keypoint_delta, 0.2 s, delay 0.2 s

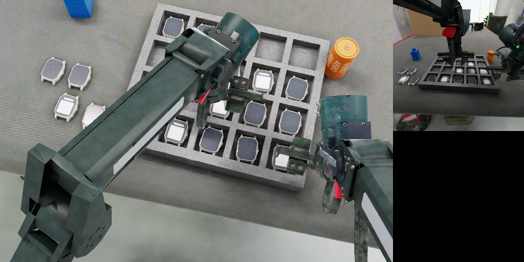R 220 753 221, 8 95 29, -97 0 26, 52. L 33 734 344, 9 96 25, -97 2 25, 40. Camera 803, 0 94 35, 100 0 0

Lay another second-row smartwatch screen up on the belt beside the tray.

R500505502501500500501500499 L510507497498500501499501502
